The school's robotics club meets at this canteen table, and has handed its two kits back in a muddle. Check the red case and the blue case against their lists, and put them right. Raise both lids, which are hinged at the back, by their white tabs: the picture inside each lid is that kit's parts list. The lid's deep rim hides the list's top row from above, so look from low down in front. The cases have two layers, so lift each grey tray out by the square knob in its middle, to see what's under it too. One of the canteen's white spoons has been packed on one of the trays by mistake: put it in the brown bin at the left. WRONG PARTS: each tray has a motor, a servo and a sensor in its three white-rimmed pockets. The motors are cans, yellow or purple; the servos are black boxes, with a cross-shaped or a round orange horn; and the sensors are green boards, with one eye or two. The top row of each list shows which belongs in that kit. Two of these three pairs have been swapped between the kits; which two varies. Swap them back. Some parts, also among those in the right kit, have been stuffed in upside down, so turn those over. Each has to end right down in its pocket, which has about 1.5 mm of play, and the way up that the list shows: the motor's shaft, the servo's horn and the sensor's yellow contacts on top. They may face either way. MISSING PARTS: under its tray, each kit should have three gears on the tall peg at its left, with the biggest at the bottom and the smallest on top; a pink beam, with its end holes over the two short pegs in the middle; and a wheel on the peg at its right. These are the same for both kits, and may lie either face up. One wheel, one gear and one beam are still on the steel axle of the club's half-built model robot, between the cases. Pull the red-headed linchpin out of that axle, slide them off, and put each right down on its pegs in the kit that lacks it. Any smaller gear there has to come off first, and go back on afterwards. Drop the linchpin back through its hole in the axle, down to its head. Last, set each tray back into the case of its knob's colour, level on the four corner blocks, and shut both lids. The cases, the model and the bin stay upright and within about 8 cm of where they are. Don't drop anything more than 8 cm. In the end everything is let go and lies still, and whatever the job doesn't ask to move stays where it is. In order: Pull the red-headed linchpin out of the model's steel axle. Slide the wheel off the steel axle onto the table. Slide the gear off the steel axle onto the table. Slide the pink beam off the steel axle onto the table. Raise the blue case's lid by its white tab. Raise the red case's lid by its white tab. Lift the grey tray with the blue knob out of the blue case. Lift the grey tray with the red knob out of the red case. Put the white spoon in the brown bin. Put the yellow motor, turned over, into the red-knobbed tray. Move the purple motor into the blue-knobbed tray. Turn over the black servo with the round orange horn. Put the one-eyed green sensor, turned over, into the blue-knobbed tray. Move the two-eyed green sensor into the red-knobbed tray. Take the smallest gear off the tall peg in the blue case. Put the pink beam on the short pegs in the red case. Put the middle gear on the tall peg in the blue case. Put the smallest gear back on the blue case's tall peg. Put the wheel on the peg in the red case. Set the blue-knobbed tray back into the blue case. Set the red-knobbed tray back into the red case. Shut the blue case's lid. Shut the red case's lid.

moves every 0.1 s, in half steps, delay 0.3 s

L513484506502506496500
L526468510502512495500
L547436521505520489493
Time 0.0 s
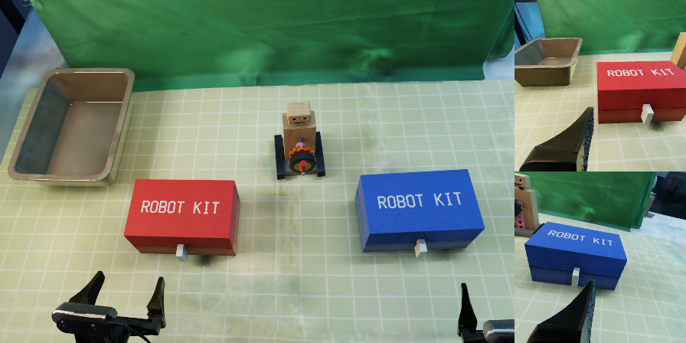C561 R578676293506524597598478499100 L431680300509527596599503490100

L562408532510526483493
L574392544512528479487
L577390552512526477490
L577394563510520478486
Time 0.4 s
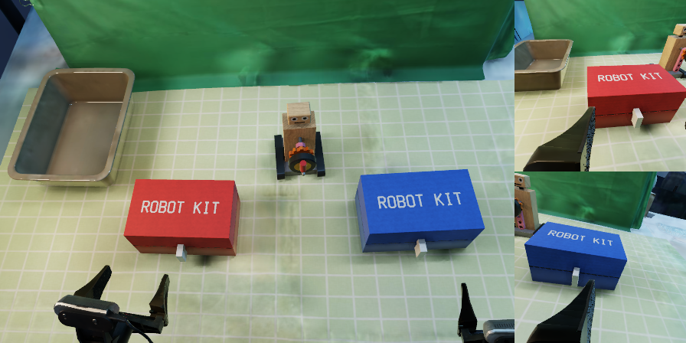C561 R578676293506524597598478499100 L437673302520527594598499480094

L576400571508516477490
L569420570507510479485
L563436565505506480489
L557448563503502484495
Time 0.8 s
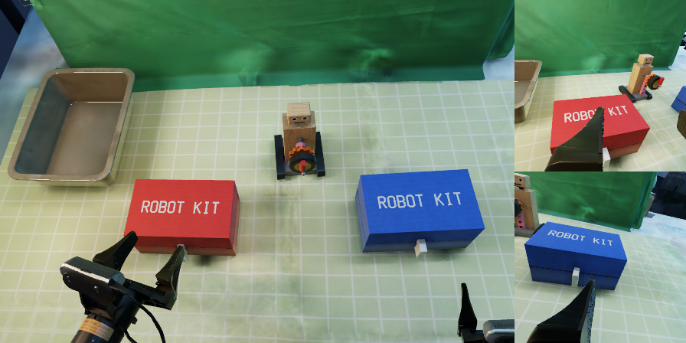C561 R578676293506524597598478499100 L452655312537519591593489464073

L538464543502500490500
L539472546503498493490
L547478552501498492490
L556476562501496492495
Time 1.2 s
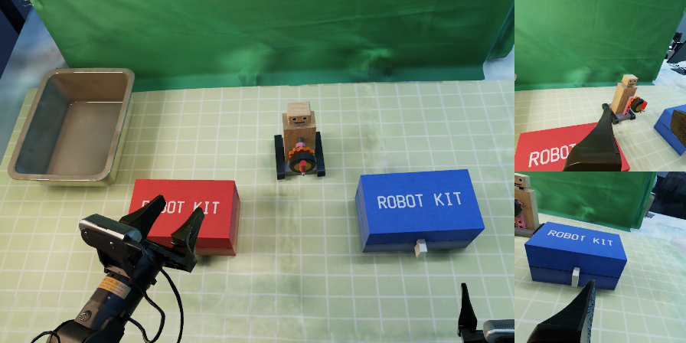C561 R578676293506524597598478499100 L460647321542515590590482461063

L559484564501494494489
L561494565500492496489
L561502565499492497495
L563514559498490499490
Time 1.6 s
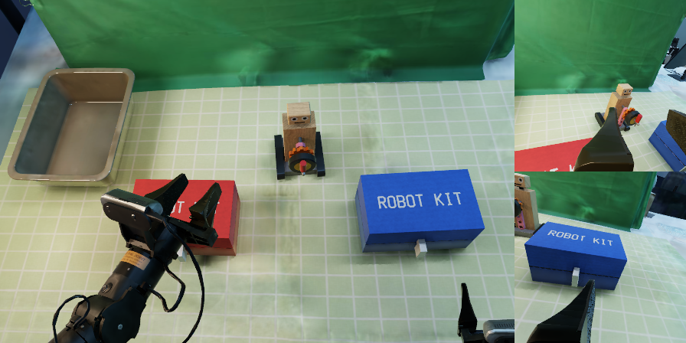C561 R578676293506524597598478499100 L468645329542514590590479462050

L563524555497488501490
L563528550498488504495
L561540545497486507491
L562546539496486509491
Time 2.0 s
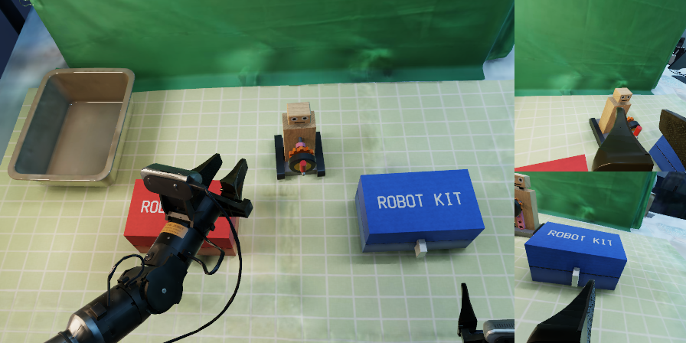C561 R578676293506524597598478499100 L480649338538517591591478466036

L559552535495486511500
L556558527497484512500
L552564521496484514500
L550566516495486515500
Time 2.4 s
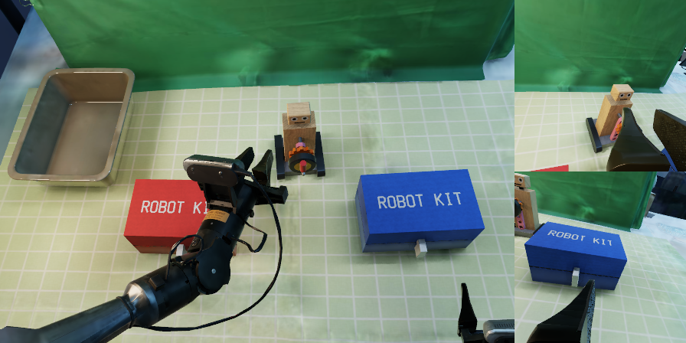C561 R578676293506524597598478499100 L492658346530523593595482473027

L533544510497490512500
L526540505500490511500
L523540502500490511500
L524542500500490511500
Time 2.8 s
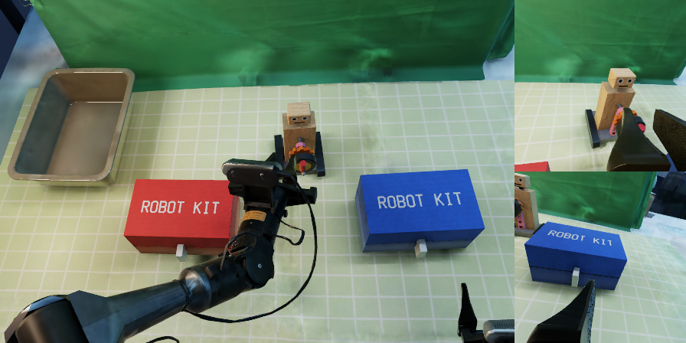C561 R578676293506524597598478499100 L499667348524527593597488479027

L522540501500492511500
L517532501499492508500
L511522500499494506500
L509518500499496506500
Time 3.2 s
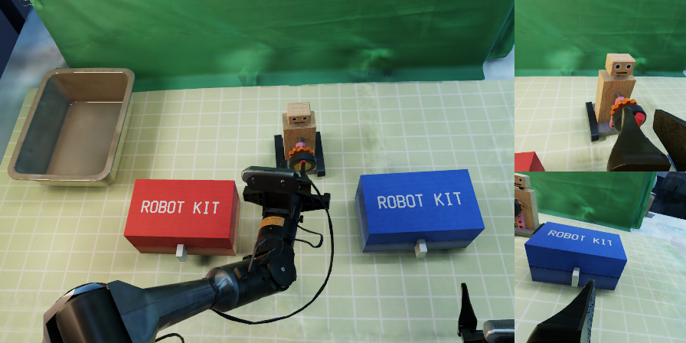C561 R578676293506524597598478499100 L503674347518529594598493483027

L507516499501496507500
L509516500501496507500
L510516498500496504500
L510518498500496504500
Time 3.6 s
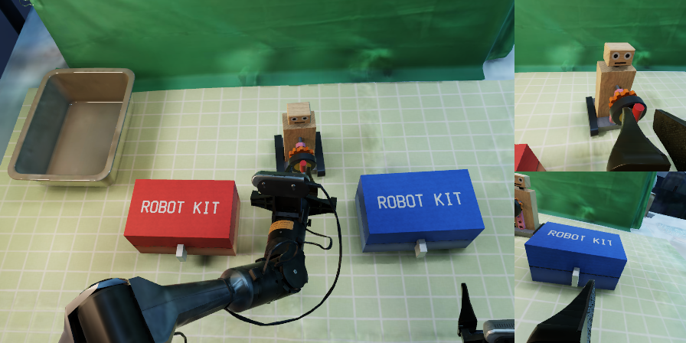C561 R578676293506524597598478499100 L505677347515530594599497485027

L507516499500496504500
L504510500
L502506501
hold
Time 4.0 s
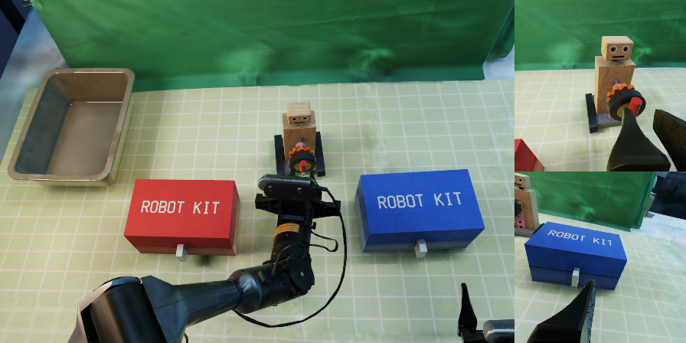C561 R578676293506524597598478499100 L506680347514531594599499486027

hold
L500504511
L500508520503496503500
L498508519
L497506521
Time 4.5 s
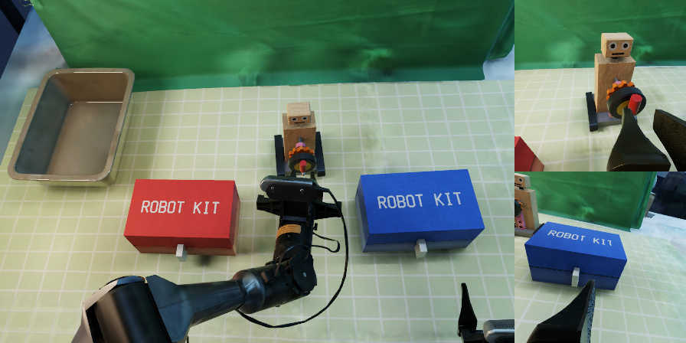C561 R578676293506524597598478499100 L506680347513531594599499486027

L496504523
L498504523
L502504521
L504506520
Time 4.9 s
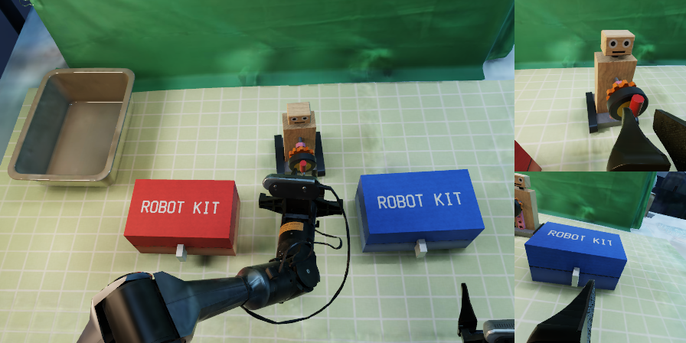C561 R578676293506524597598478499100 L506682349512531594599500488027

L504506520
L506506516
L506506511
L506506507
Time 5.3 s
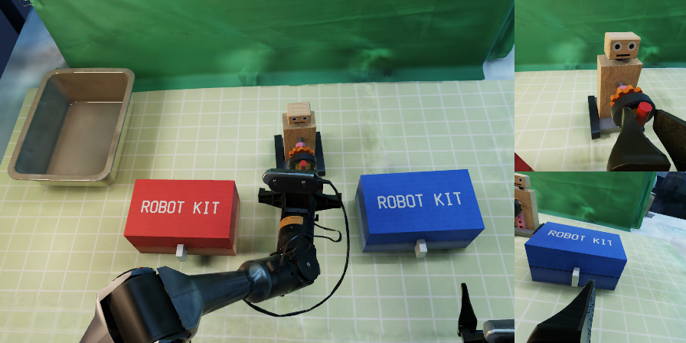C561 R578676293506524597598478499100 L506682352510530595599500489027

L505504504499502502473
L505504502499502502473
L505504502499502502488
L504504502499500502490
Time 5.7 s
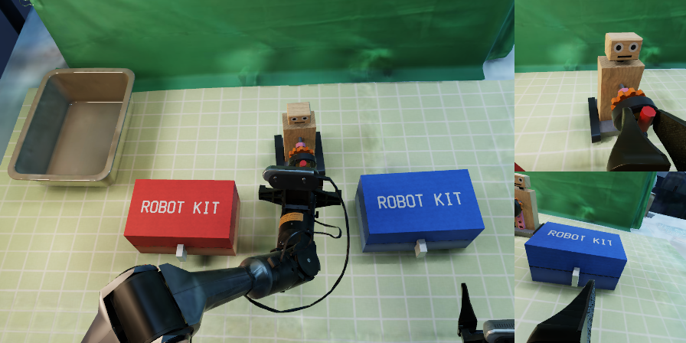C561 R578676293506524597598478499100 L506682353510530595599501489013

L504504502500500500490
L502504501498500499490
hold
hold
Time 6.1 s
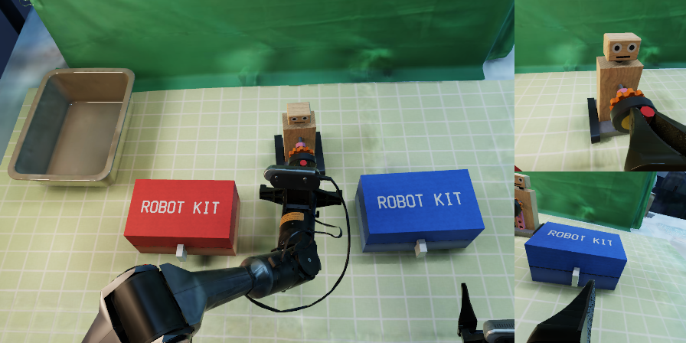C561 R578676293506524597598478499100 L506682354511530595599501488012

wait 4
R490484509503494503500 L500484500
R480466515503490508500 L500464500
R463434534506482516500 L501446498
R449406550510478522500 L499426497
R446404557512480523495 L493418501505500498490
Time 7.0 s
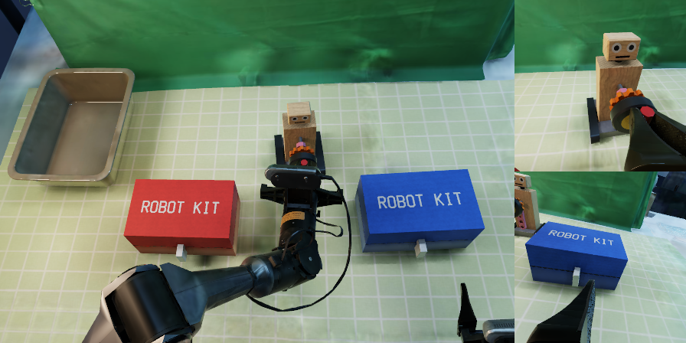C561 R577675294504525597598480502100 L507682354510532594599502489012

R451414557512484523495 L486424502508500497490
R453424556510486522500 L480434504508500497490
R469446539507492514500 L481452503
R470452543507494514500 L464462508508500497490
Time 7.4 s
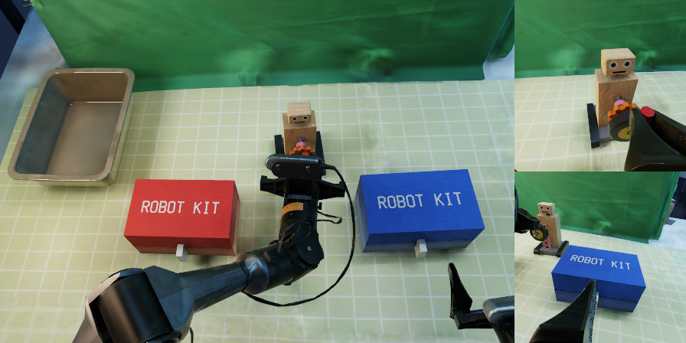C561 R569663302489522597599490513095 L507674354511532594599502488012

R465452554504494515500 L447466516510502498490
R460446565505494518500 L431466522512502497490
R472456549508498512500 L450470515511502496490
R469464550506500511494 L447472516511504496490
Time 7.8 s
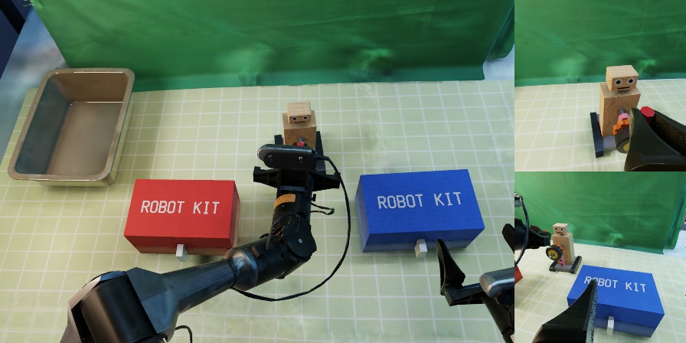C561 R563656309482519596598498519095 L502669356512530595599501487012

R461468557504500511494 L439470519512508497490
R454464569503500512500 L428470523513510495490
R471472551505502509500 L448472514511506496490
R466480551504502506500 L450478515508506497490
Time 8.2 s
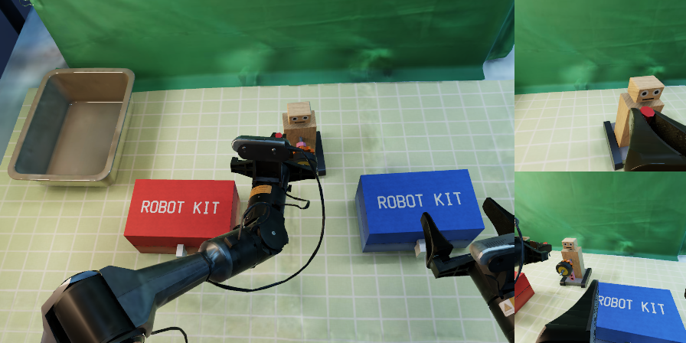C561 R557651317478517596597506522090 L493667361514526595599501485012

R457488557502502505500 L444484517505508498490
R447488569500502509500 L430488524505510498490
R446496568501504507494 L426494528503510499490
R442506566502506505494 L430498528500508500490
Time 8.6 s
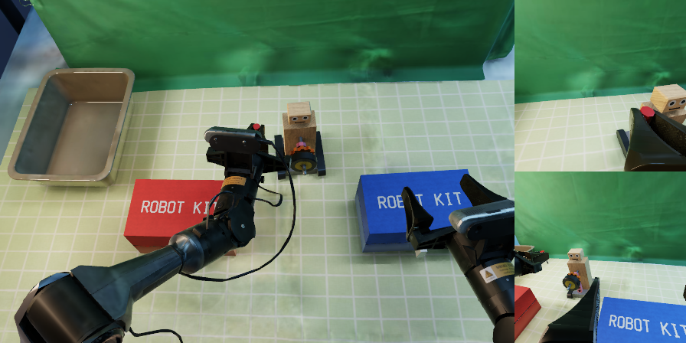C561 R550648326476516596597510522090 L483666365518524595598500481012

R439514563500506504500 L433504527497508501490
R461506544501506503500 L458498516
R461512537502506501500 L462500516500504500490
R452522540500506500500 L461504520497502501490
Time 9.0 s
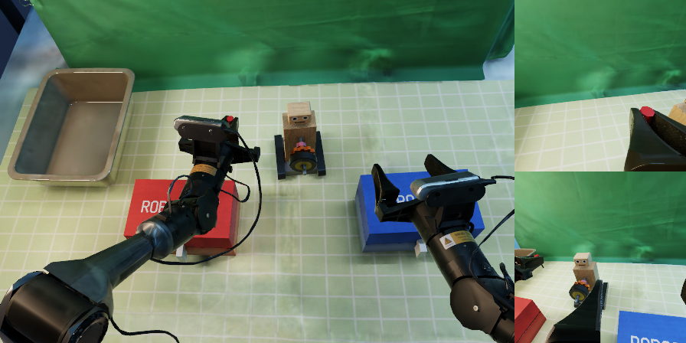C561 R539652338478519596597515520084 L469668372522526594597500478012

R440532546499508497500 L451508526497500503490
R459520532501506498500 L465502519
R461526529502508496495 L478496514
R455534528502508496495 L485494513502502501490
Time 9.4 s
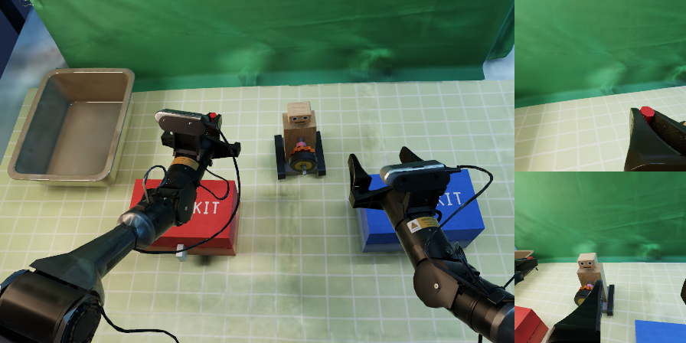C561 R532656343480520596597515517084 L462671376522530593597500477012

R445544530501508494500 L485494515
R460530521500506496500 L489492510
R462534516501508494500 L496488505
R457544514501508492500 L502486501
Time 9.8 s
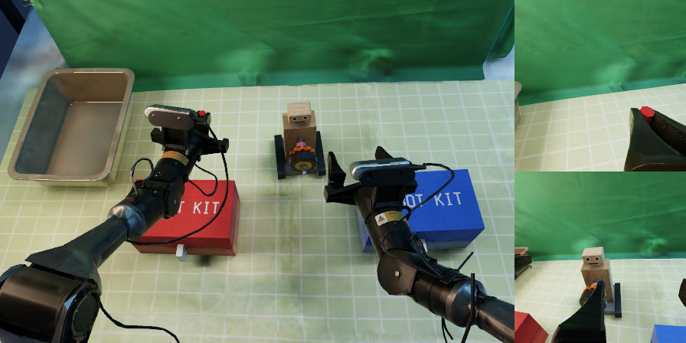C561 R524663347483522596598513514080 L458672378521532592597501478012

R448556514502510490500 L504484500
R463540510501508492500 L504486500
R469534506501508492500 L504486500
R472532503503506493500 L504486500
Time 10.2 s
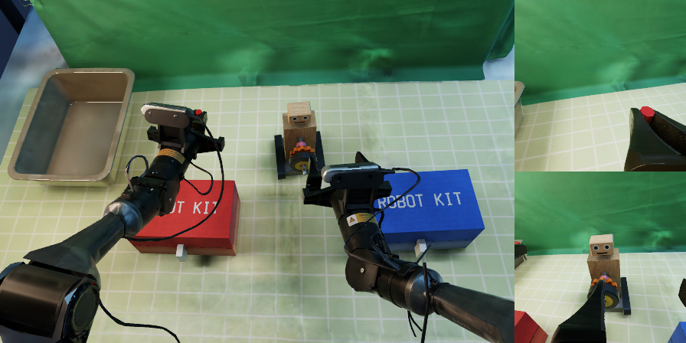C561 R517671349487524596599509511080 L457673379521533592597501477012

R472534503503506493500 L504486500
R475532502503506493500 L502486501
R479524502502506495500 L500488500
R486514502502504495500 L500490500
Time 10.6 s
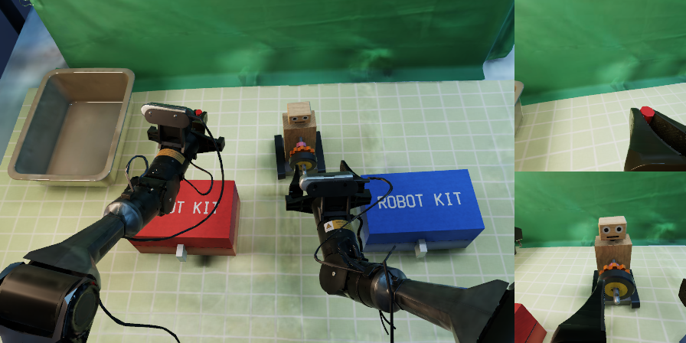C561 R511679349492525596600505507080 L457673379521532592597501477012

R488512501502504495500 L500492500
R490510502 L501494498
R491510500
R489510500
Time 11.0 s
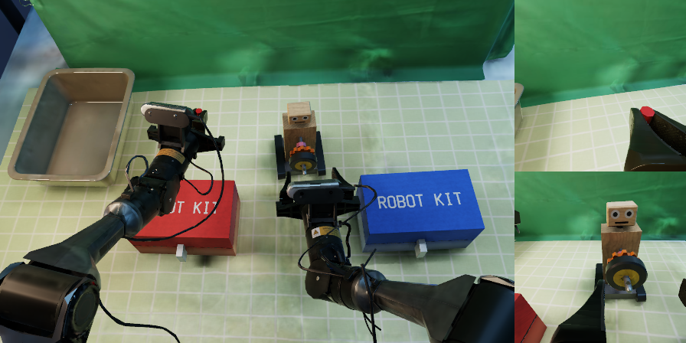C561 R509682349494526596600503505080 L457672379521531593597501477012

R489510500503502497500
R488510501
R493504501
R497500503
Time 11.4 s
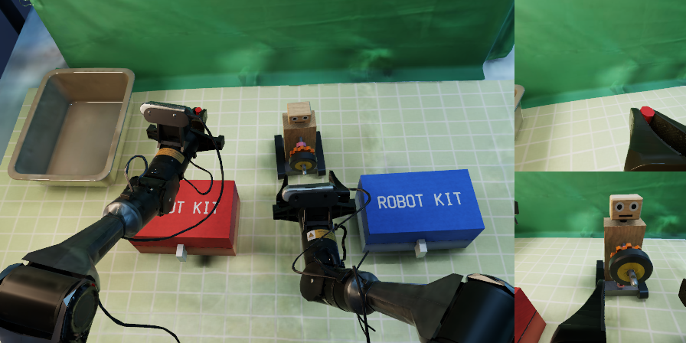C561 R508684348495526596600501505080 L457671379521531593597501477012

R498498504
R498496504
R498496504
R498496504
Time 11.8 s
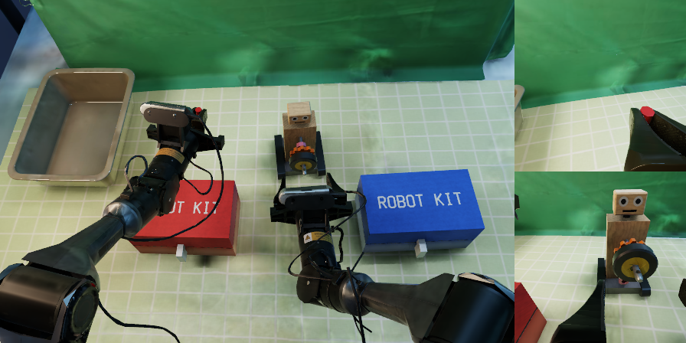C561 R507685348495526597600500505080 L457671379521531593597501477012

hold
hold
hold
hold
hold
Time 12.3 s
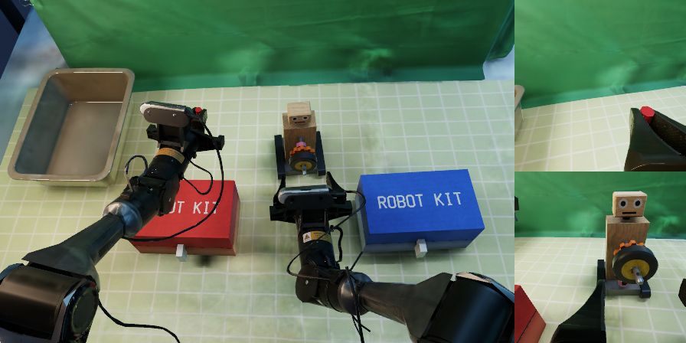C561 R507685349496524597600500504080 L457671379521531593597501477012

R501502513501500498487
R502504529502500496487
R500502539502500496494
R501502547
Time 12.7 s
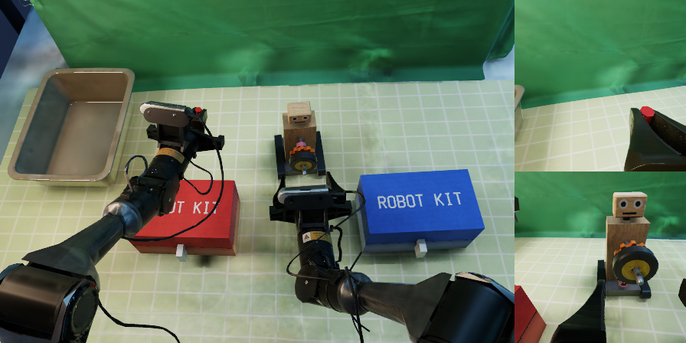C561 R507685349496524597600500504073 L457671379521531593597501477012

R498502543
R495502535497494497500
R495504522497494497500
R495504511497494497500
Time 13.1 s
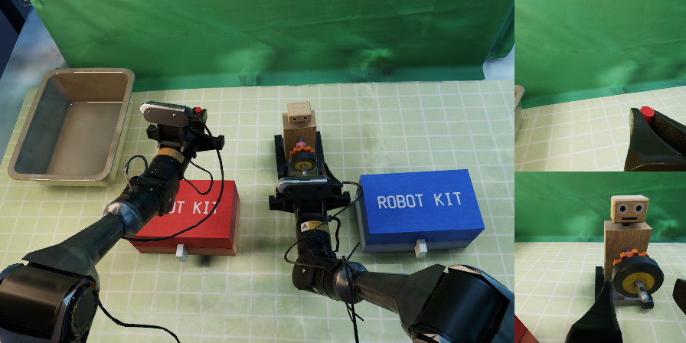C561 R507685356498523597600500502067 L457671379521531593597501477012

R496504505
R497504503
R497504503497496497460
R497504503499496497460
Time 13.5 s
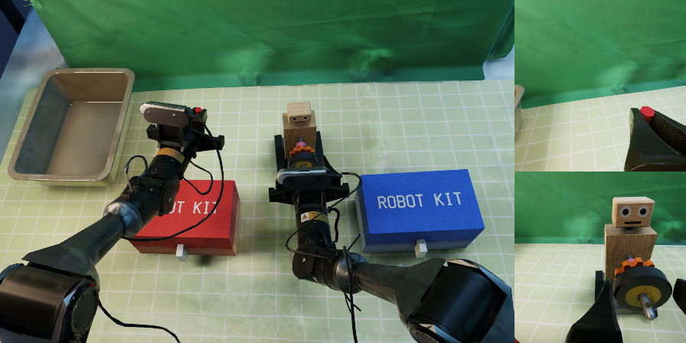C561 R507685358497523597600500503067 L457671379521531593597501477012

R499502502499498497460
R502502501498500499460
R500502500498500499460
R499500482
